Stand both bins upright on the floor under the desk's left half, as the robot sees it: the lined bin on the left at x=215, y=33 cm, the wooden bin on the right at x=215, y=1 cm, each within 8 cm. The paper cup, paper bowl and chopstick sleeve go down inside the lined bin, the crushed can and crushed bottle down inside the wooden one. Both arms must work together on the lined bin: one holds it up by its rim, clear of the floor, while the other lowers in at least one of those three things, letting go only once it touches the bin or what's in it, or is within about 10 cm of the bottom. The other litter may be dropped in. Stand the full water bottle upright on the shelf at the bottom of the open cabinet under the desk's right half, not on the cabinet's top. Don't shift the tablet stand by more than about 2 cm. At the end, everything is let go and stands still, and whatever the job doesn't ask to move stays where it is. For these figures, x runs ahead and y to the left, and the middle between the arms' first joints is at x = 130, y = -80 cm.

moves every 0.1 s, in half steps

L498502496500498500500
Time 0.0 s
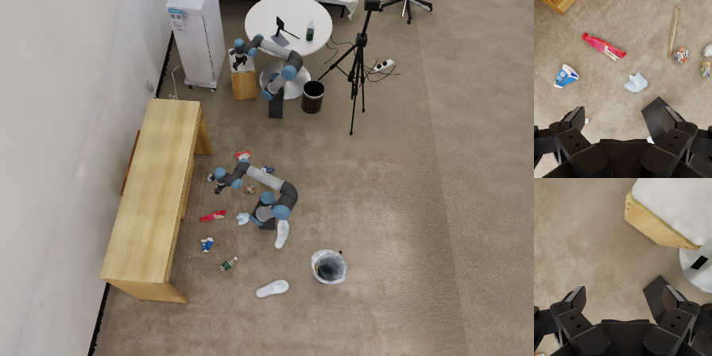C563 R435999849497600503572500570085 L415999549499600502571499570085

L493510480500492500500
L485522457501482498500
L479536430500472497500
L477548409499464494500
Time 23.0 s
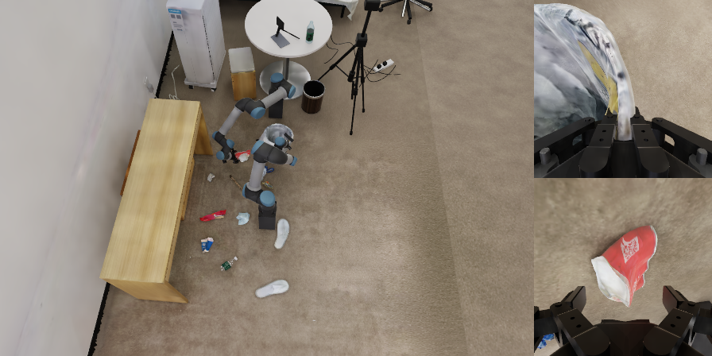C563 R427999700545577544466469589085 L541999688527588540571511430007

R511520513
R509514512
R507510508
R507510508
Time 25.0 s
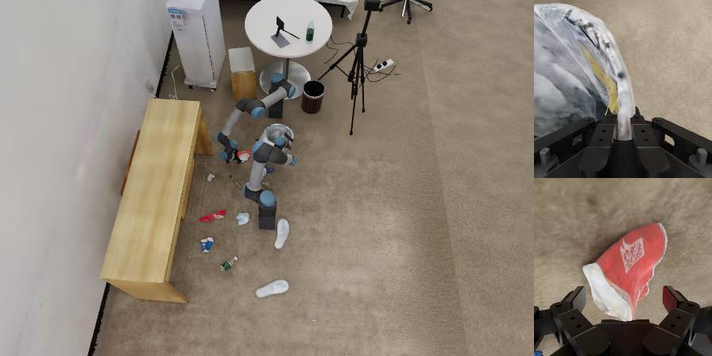C563 R432999705545577544466469589085 L541999688527588540571511430007

R499498502
R499498502
R499498502
R499498502
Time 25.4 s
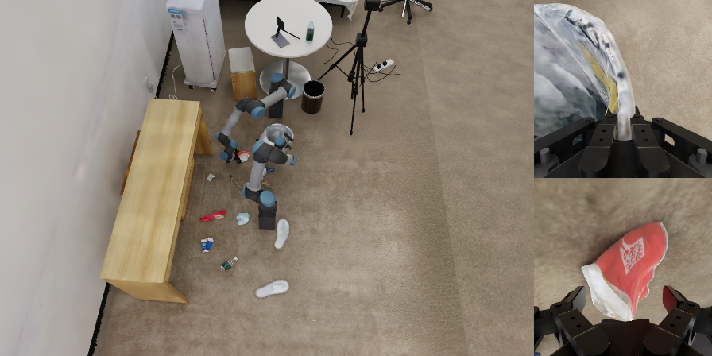C563 R433999705545577544466469589085 L541999688527588540571511430007

R499498502
R498496499
R497494498
R497494498
R496494499
R497494498
R497496498
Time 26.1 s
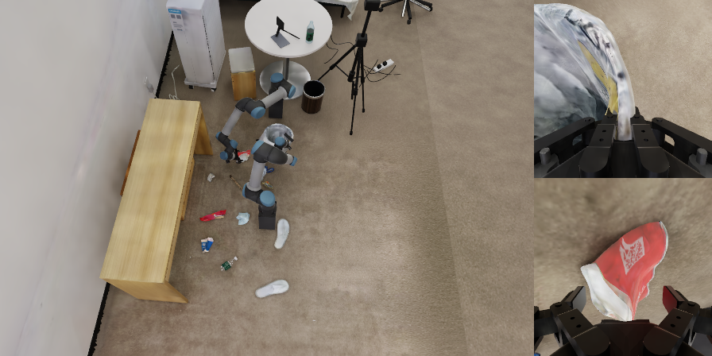C563 R433999705545577544466469589085 L541999688527588540571511430007

R497496498
R497498500
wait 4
R500500500500500500460
R500500500500500500460
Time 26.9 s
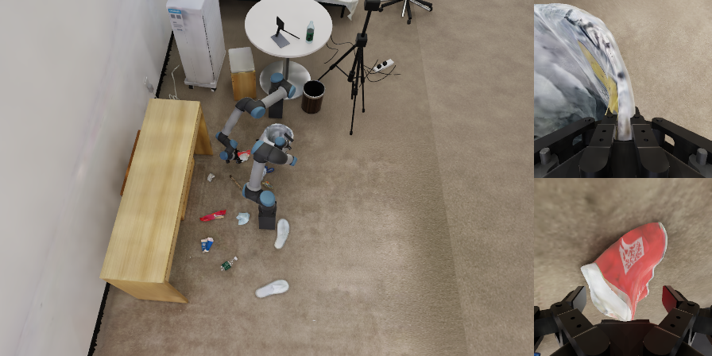C563 R433999705545577544466469589077 L541999688527588540571511430007

R500500500500500500460
R500500500500500500460
R500500500500500500460
R500500500500500500460
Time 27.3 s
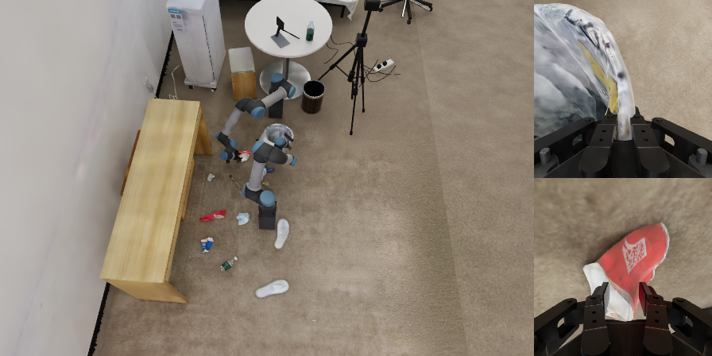C563 R433999705545578544466469589030 L541999688527588540571511430007

R500500500500500500466
R500500500500500500476
R500500500500500500476
R500500500500500500476
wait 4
R500454500
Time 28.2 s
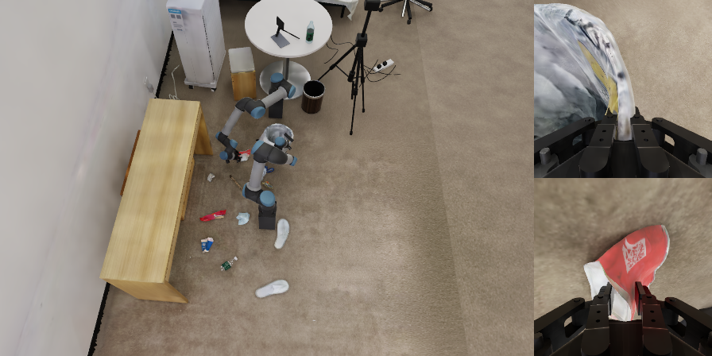C563 R433999705545578544466469589023 L541999688527588540571511430007

R500406500
R500370500500500500479
R500370500500500500478
R502418501500500500478
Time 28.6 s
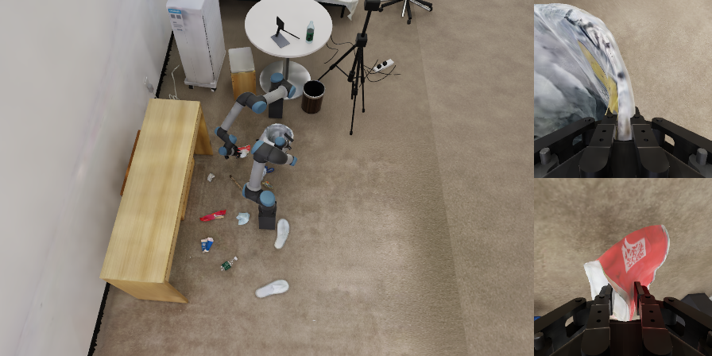C563 R432999705545578544466469589022 L541999688527588540571511430007

R502464501
hold
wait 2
R502486494497498500490
R509440474490490503490
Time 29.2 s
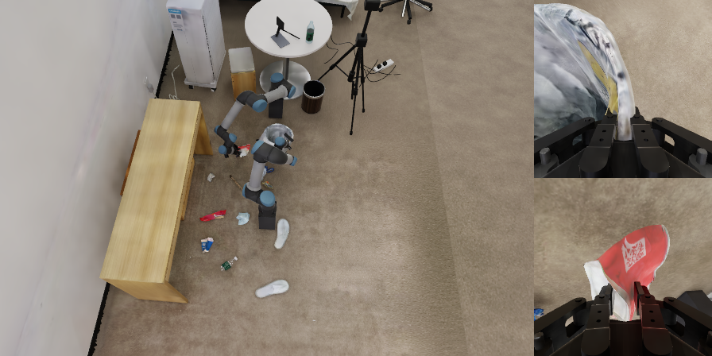C563 R433999705544578544466470589022 L541999688527588540571511430007

R521376451478480506490
R541312434470470510490
R563266427463460513490
R587232432461454513490
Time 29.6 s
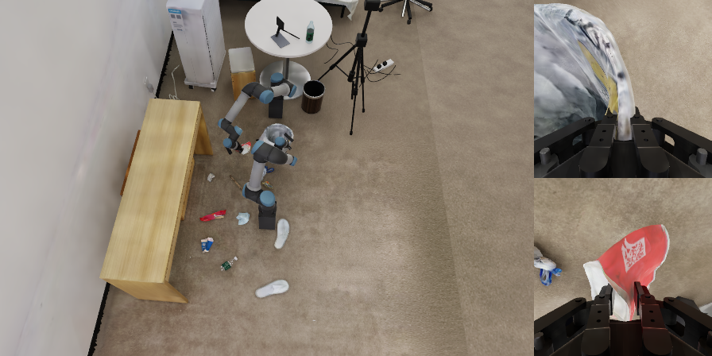C563 R441999693531588536450484585022 L541999688527588540571511430007

R608218448458448514490
R577318472471466509490
R587324487471466509490
R602314500470462510490
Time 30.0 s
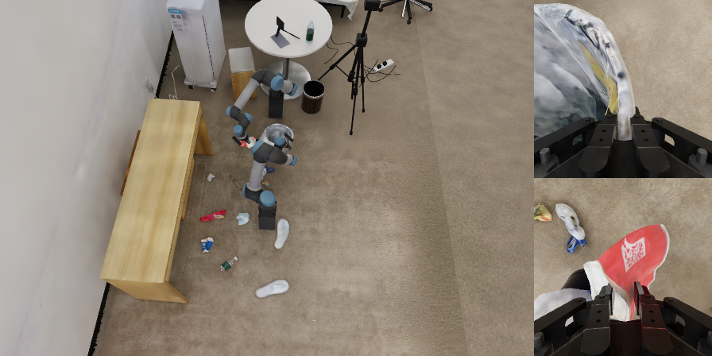C563 R456999688518596523431496572022 L541999688527588540571511430007

R632264513462452514490
R618306525468458514490
R593354529475468511490
R562412521485480507490
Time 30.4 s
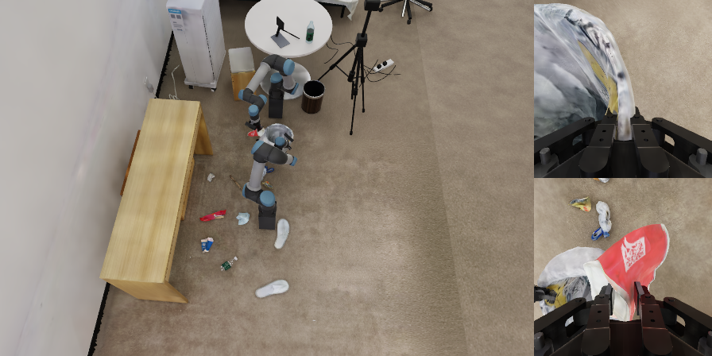C563 R476999692506600507415502553022 L541999688527588540571511430007

R528462509493490502490
R509492502
hold
hold
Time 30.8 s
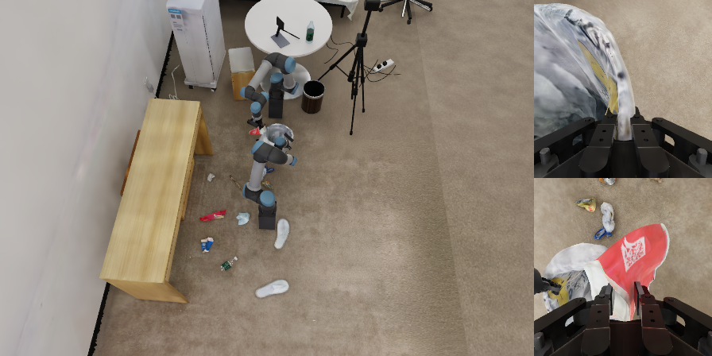C563 R478999693505600505414502551022 L541999688527588540571511430007

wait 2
R514504501497494500490
R546510509494480501490
R589518521489458502490
R626524535483440503490
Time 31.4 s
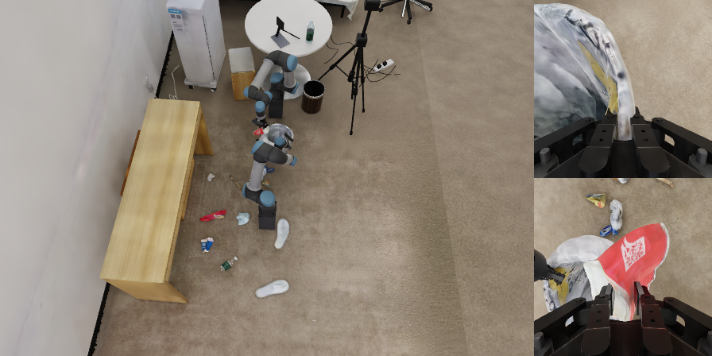C563 R488999695504600501407503535022 L541999688527588540571511430007

R647532550479430505490
R650536563478428506490
R636538568480432507490
R609532560484444505490
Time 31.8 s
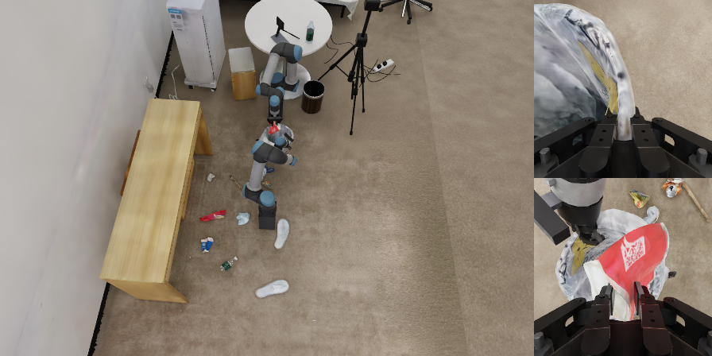C563 R514999707502599490400502492022 L541999688527588540571511430007

R570522544490464503490
R532510521494484501490
R509502504
hold
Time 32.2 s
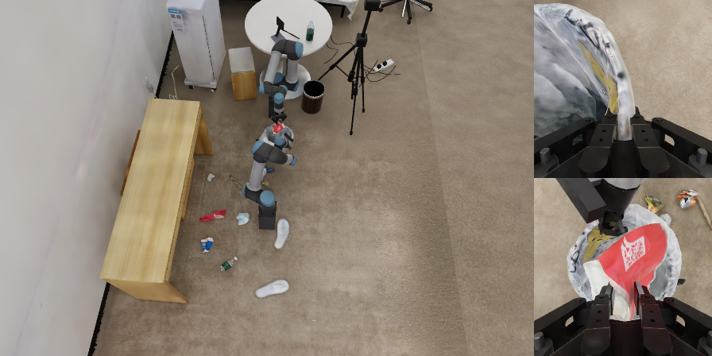C563 R520999710503599486402500481022 L541999688527588540571511430007

hold
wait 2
R500514500
R500526500
R500534500
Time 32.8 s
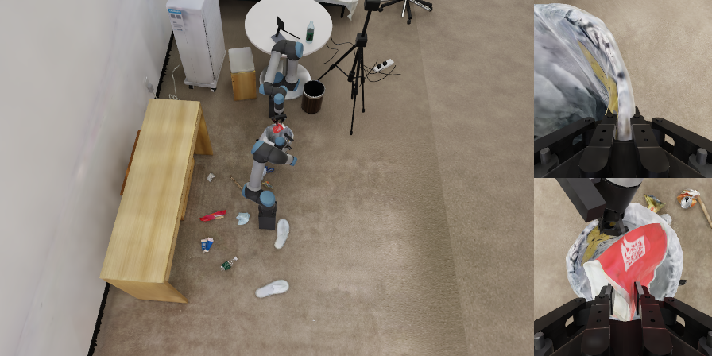C563 R520999710503599486402500481022 L541999688527588540571511430007

R498534499
R500536500
R500538500
R500538500
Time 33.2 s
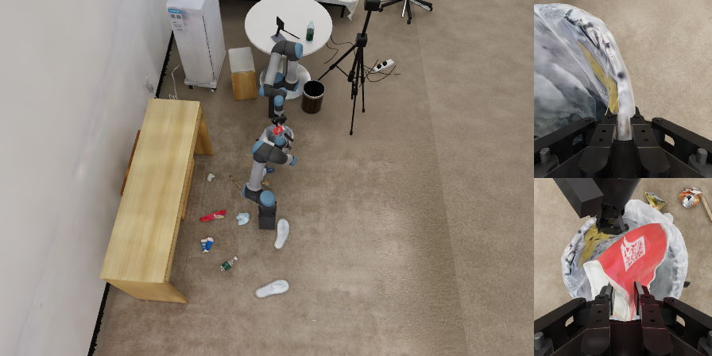C563 R520999710503599486402500481022 L541999688527588540571511430007

R500526500
R500526500
R500530500
R500538500
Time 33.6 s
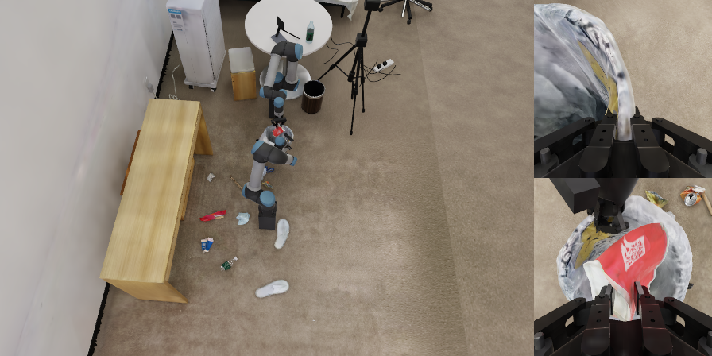C563 R520999710503599486402500481022 L541999688527588540571511430007

R500538500
R500538500
R499538502
R499536502
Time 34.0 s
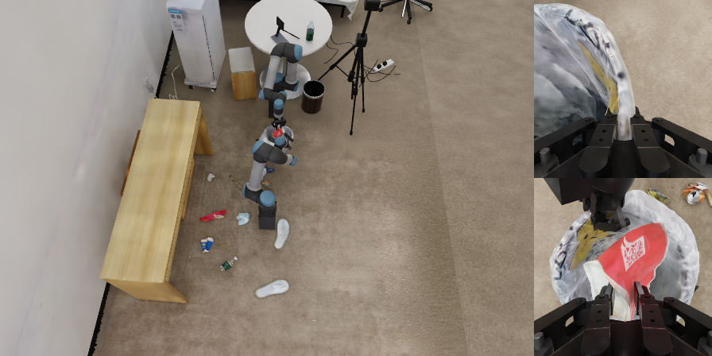C563 R520999710503599486402500481022 L541999688527588540571511430007

R499526502
R500526500
R500530500
R500538500
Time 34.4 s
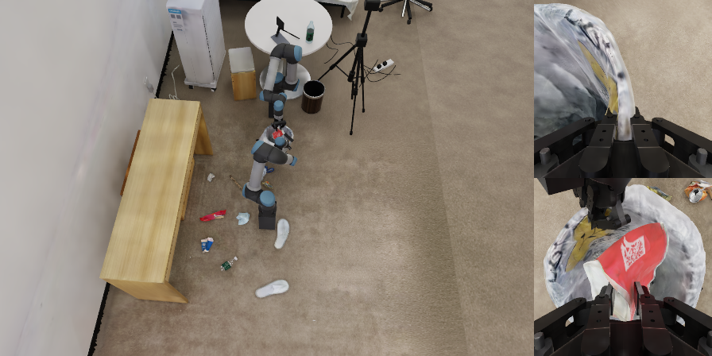C563 R520999710503599486402500481022 L541999688527588540571511430007

R499538502
R499538502
R499538502
R500538500
